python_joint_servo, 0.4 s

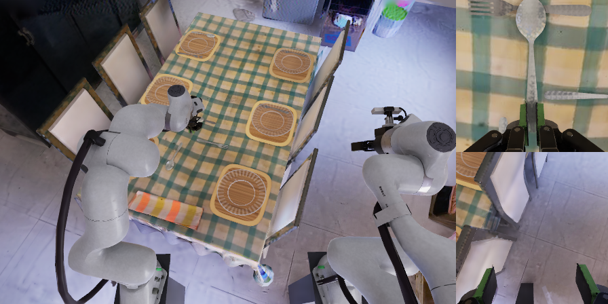R joints -2 -63 -8 -160 -5 125 -7, 349 -440 400, 48 0 -88, 3 -100 2, 88. L joints -10 33 -3 -107 2 148 2, 659 221 75, 15 -5 -99, -28 -96 0, 11. Camera -150 35 1225, 51 0 -86, -1 -100 -1
right.servo_j([-0.038, -1.097, -0.137, -2.797, -0.081, 2.187, -0.121])
right.gripper.move(0.088)
left.servo_j([-0.179, 0.579, -0.060, -1.865, 0.039, 2.585, 0.032])
left.gripper.move(0.011)

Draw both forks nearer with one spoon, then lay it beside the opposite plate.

left.servo_j([-0.164, 0.413, -0.061, -2.033, 0.026, 2.523, 0.036])
left.gripper.move(0.000)
